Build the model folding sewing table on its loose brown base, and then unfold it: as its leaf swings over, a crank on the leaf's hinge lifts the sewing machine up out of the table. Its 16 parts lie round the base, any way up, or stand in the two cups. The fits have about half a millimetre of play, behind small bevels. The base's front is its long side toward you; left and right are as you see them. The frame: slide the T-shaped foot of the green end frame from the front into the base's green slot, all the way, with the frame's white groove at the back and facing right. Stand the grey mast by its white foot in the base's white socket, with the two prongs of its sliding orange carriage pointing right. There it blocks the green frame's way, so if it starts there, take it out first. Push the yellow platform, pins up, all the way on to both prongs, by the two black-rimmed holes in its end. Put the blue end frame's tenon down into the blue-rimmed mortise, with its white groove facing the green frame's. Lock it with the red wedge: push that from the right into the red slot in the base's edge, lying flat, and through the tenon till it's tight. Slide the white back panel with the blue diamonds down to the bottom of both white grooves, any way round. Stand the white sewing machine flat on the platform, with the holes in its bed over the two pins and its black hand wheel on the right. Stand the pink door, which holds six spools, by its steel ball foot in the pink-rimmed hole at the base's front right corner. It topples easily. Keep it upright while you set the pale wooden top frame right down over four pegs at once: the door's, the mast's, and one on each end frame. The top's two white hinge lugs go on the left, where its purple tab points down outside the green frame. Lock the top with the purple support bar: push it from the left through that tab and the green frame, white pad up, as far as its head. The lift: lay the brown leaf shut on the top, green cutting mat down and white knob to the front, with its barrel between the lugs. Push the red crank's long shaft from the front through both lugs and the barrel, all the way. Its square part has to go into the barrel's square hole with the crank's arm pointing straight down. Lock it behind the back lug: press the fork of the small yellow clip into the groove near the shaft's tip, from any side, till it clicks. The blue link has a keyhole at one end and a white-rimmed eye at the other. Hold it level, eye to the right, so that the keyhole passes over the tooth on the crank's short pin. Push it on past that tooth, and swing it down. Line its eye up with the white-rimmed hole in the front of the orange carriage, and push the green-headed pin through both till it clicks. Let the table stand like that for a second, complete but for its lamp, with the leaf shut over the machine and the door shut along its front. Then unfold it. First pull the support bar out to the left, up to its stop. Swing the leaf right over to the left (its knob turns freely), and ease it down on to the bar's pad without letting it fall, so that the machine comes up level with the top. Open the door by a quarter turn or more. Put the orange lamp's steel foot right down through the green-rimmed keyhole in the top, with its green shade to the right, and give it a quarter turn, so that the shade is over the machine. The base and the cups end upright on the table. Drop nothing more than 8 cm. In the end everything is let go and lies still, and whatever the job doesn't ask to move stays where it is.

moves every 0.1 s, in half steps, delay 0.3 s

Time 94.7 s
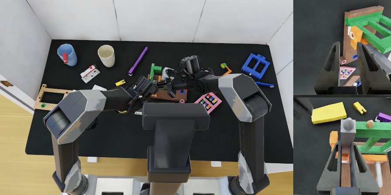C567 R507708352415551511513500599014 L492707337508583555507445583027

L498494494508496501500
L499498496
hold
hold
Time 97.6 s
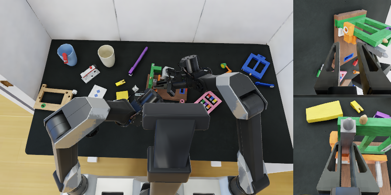C567 R506711355413549511513499599014 L492705336504577564504436577027

R502530499
R502530499496502495490
R504530499496502495490
R504530499495502494490
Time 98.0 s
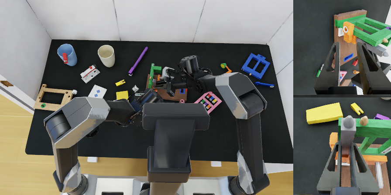C567 R506711355413547511512498599014 L492705336504577564504436577027

R504530499497502493490
R504530499497502493490
R504528499497502493490
R504528499495502494490
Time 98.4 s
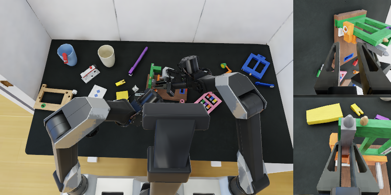C567 R505711355412547511511498599014 L492705336504577564504436577027

R504528499495502494490
R504528499497502493490
R506528498497502493490
R506528498497502493490
R506528498495502494490
R506530501496504495490
R506530501496504495490
R506532498495504497490
R507534499495502497490
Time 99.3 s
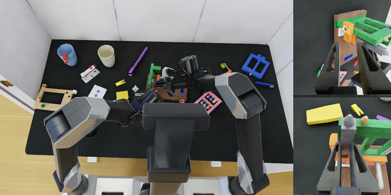C567 R505711355412547511511498599014 L492705336504577564504436577027

R507534499
R507534499496502495490
R507536499497504497490
R507538499495504497490
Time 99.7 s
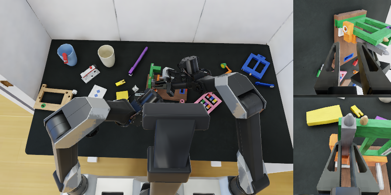C567 R505711355411545511511498599014 L492705336504577564504436577027

R507538499493504495490
R507538499496504495490
R506528498
R507524499496502498490
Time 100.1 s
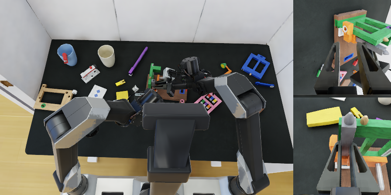C567 R505713355411544512512498599014 L492705336504577564504436577027

R507524499495502497490
R507524499496502495490
R506524498496502495490
R506524498496502495490
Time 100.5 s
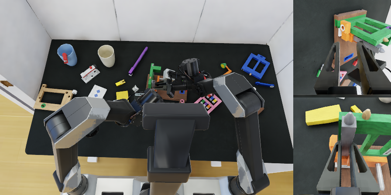C567 R505713355410542511512498599014 L492705336504577564504436577027

R506522498496502495490
R506522498496502495490
R506522498496502495490
R504522499495502494490
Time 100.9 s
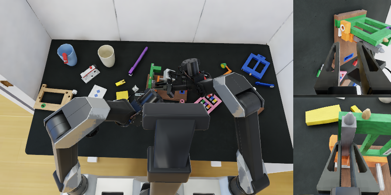C567 R505713355410542512512497599014 L492705336504577564504436577027

R504522499495502494490
R506522498496502495490
R506522498496502495490
R506522498496502495490
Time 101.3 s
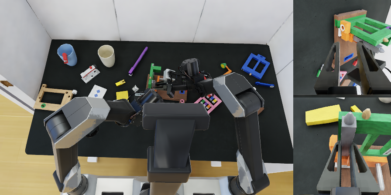C567 R505713355410542511512498599014 L492705336504577564504436577027

R506522498496502495490
R506522498496502495490
R506518498
R504516499497502500490
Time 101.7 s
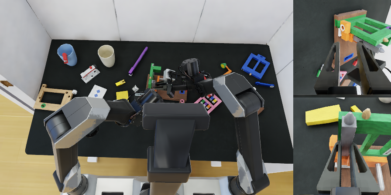C567 R505713355410542512512497599014 L492705336504577564504436577027

R504514499498502501490
R504512499498502504490
R503510497
R502506499500500503490
R499494498
R496486495500498503490
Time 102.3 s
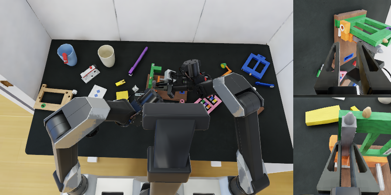C567 R506714355409540512512497599014 L492705336504577564504436577027

R496476495
R497474497
R497476497
R496478498
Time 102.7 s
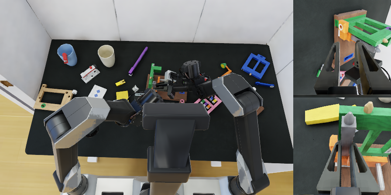C567 R506715355409540512512498599014 L492705336504577564504436577027

R496478498
R496478498
R496480498
R497480497
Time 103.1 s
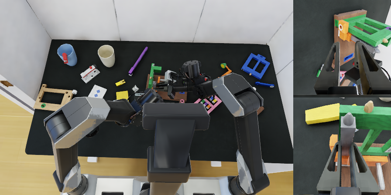C567 R506715355409540512512498599014 L492705336504577564504436577027

R497482500
R498488501
R498496501
R498496501
hold
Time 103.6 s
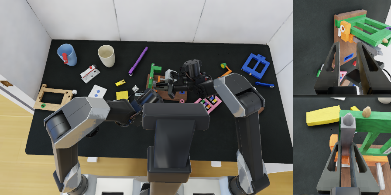C567 R506713355409540512512498599014 L492705336504577564504436577027

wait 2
R501502502
R503508503500502500490
R503510503
R503516503
R503518503
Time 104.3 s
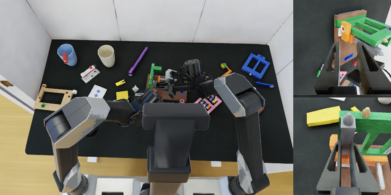C567 R506713355409539512512499599014 L492705336504577564504436577027

R503518503
R501516502
R503510500
R503508500
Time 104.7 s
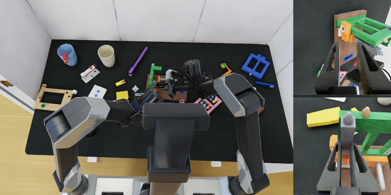C567 R506714355408538512512499599014 L492705336504577564504436577027

R503510500
R502510499
R501508502
R501504502
hold
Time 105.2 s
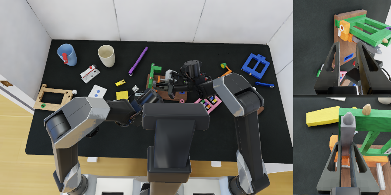C567 R506714355408538512512499599014 L492705336504577564504436577027

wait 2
R500504500
R500506500
R500508500
R500508500
R500506500
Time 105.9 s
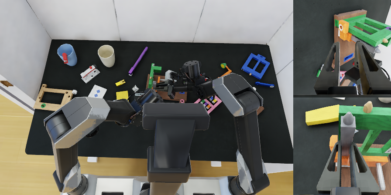C567 R506715355409539512512498599014 L492705336504577564504436577027

R501506502
R500506500
R500506500
R501506502
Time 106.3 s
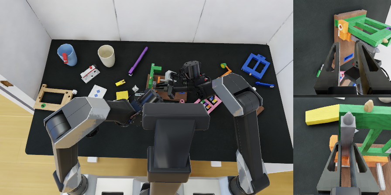C567 R506715355409539512512498599014 L492705336504577564504436577027

R501506502
R500506500
R500506500
R500506500
R500506500
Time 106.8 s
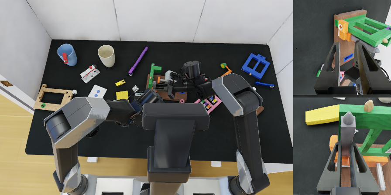C567 R506715355408538513513498599015 L492705336504577564504436577027

R500506500
R500506500
R500506500
R500504500499502498517
R500506500499502498517
R500502497497500500513
R500492497
R500490497
R500490500
R500494500
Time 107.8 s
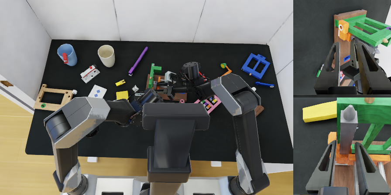C567 R506717356409540513513498599030 L492705336504577564504436577027

hold
hold
R510494497
R520490496
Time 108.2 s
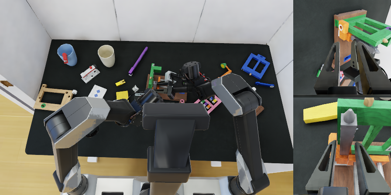C567 R506717355409539513513498599030 L492705336504577564504436577027

R529488497
R527490499
R522492498
R519494498
R513498500
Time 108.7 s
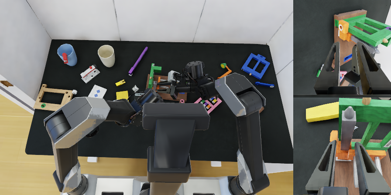C567 R511714355409539513513498599030 L492705336504577564504436577027

R513498500
R514496499
R516494497
R514494499
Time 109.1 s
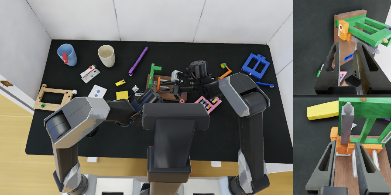C567 R513714354409539513513499599030 L492705336504577564504436577027

R508498501
R504500502
hold
hold
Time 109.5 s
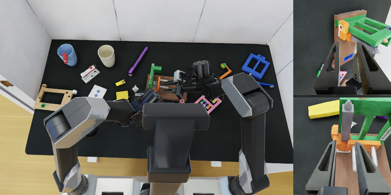C567 R515713354409539513513499599030 L492705336504577564504436577027

hold
L495506507498508507540
L487514513495518517540
L478524520492528525530
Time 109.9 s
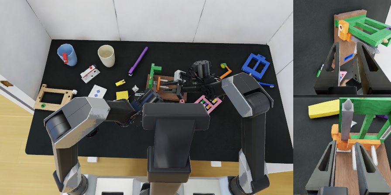C567 R515713354409539513513499599030 L492705336504577564504436577027

L472530525488534530511
L463534530485540535500
L457534532483546537500
L453530531484550534500
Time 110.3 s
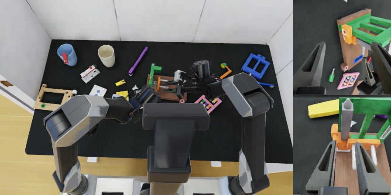C567 R515713354409539513513499599030 L488709339503582558537445575071

L449526529484550534500
L447520527484550531500
L448518524483552527500
L449518520486550521500
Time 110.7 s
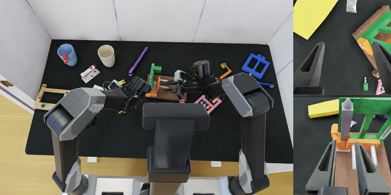C567 R515713354409539513513499599030 L480714344502587548572465560071

L452518521488548520500
L459524520490540516500
L466528522490532510500
L479534519494520505500
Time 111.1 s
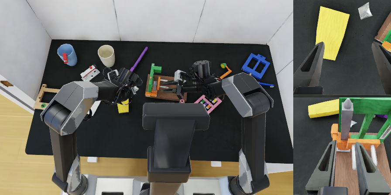C567 R515713354409539513513499599030 L470718348503593538596487524071

L488538517497508503500
L495526509
L497514503
L498506501
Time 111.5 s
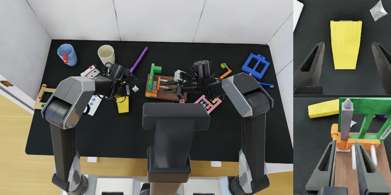C567 R515713354409539513513499599030 L466724352505594534599491511071

hold
hold
L501518507
L502532512
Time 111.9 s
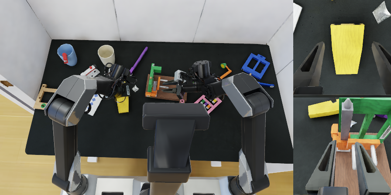C567 R515713354409539513513499599030 L466725352505594534599491511071

L499534506
L498530504
L499524506
L499522506
L499520506
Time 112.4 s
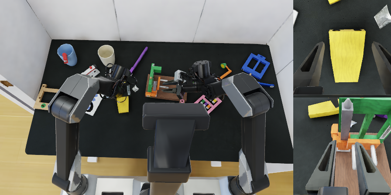C567 R515713354409539513513499599030 L467730354505594534599491511071

L501516504
L501514504
L501514504
L499514506
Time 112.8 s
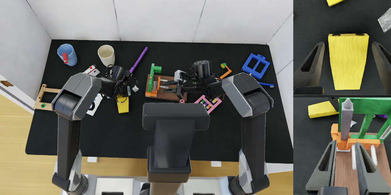C567 R515713354409539513513499599030 L467734355504594534599491511071

L499510506
L500504503
hold
hold
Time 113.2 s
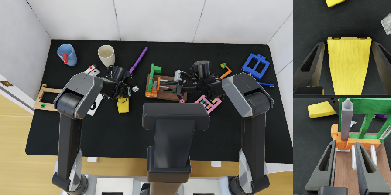C567 R515713354409539513513499599030 L466736355504594533599492511071

hold
L501498502502500499460
L501498502502500499460
L500500500500500500460
L500500500500500500460
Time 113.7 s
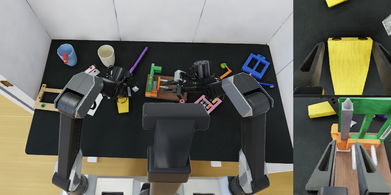C567 R515713354409539513513499599030 L467736355504594534599491511057

L499500498500500500460
hold
hold
hold
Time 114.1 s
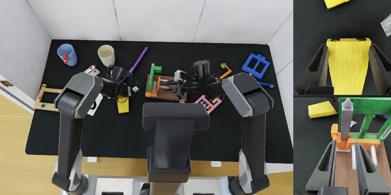C567 R515713354409539513513499599030 L467736355505594534599491511056

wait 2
R520490502497500505540 L500482500
R541478506492502509540 L500464500
R566456518489508512528 L509436498503502497490
R577438522487512516509 L519416495507506492490
R589420528485520517500 L548400502517496473490
R597410527485522517500 L574392515526482456490
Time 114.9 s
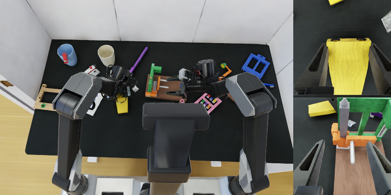C567 R522709355407534511514505599070 L466731354504595532599492511056

R579412560500536497500 L584382525527474447490
R561420595514550479500 L581380527526470446490
R546404589512554480500 L578376532523470443490
R546396573503556487500 L576372531521472440490
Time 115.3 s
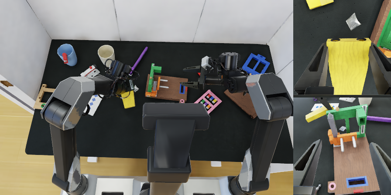C567 R540694363408530526532515594072 L478712356523586545592465520056

R547392542492556499500 L572370529518472439490
R544394519483556511500 L573368523517474438490
R535408492476550522500 L572368519514478435490
R527420476471546528500 L569370516511482434490
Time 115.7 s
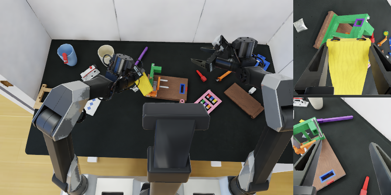C567 R552674379433540563572513568072 L494687363544563564558426534056

R520434461467540532500 L571378515508484434490
R512436452468536536500 L576382511510488433490
R503440441466532540500 L589402508510492433490
R497442433466528543500 L600426506510496433490
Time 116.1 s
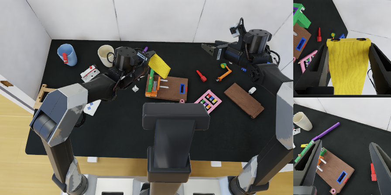C567 R558660374448544573584543534072 L507662366557534574511407534056

R490444424464522545500 L607482501513500449490
R483444416462518546500 L610530496512502464490
R475446412463510543500 L594556486508504475490
R471448410463504540500 L578556478508504481490
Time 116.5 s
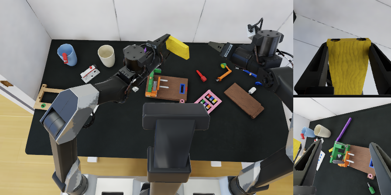C567 R558652362449547571571571504072 L522647368562503578472408526056

R468474451476502527500 L549526478503504482490
R466496489490500513500 L532502479501506482490
R464516513494500505500 L514490489501502489490
R469524522 L505492493
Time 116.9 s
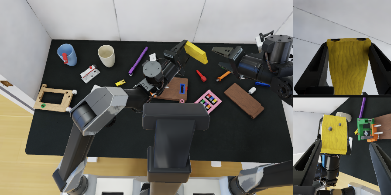C567 R553643346439549563548585481072 L537655364563489577458412522056

R481514515 L503496497
R491506505 L503496497
L503496497
L503496497
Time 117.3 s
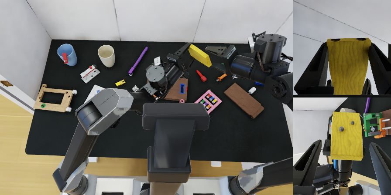C567 R548646349438549561547586478072 L538654363563486576455414522056

L502496499
hold
hold
hold
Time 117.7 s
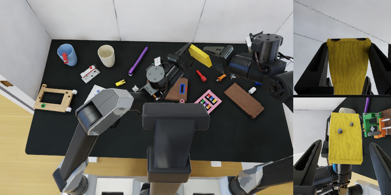C567 R548646349438549561547586478072 L538654363563486576455414522056

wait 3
R490508513
R482516522500500503500
R481520521
R483524517
R484516515
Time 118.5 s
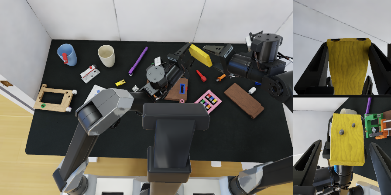C567 R546646351438547562545587479072 L539654363563486576454414522056

R486514514
R486514511
R489510509
R491510508
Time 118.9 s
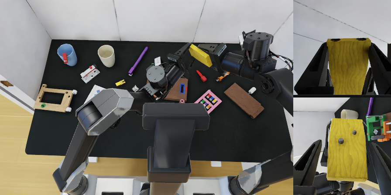C567 R543649354438548562545587479072 L539654363563486576454414522056

R490510510
R490510510
R493508508
R498504504
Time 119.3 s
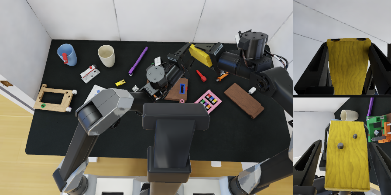C567 R541650356438548562545587479072 L539654363563486576454414522056

hold
hold
R498500501500500500460
R500500503500500500460
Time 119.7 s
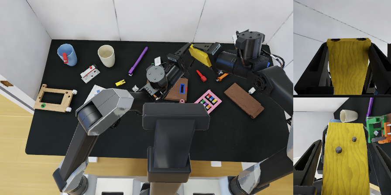C567 R541651356438548561545586478072 L539654363563486576454414522056

R498502501500500500460
R498500501500500500460
R498500501500500500460
R498500501500500500460
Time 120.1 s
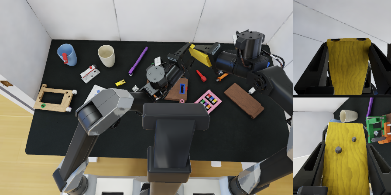C567 R541651356438548561546586478056 L538654363563486576454414522056

hold
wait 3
L502500499500500500514
L502500499500500500514
L502500499500500500512
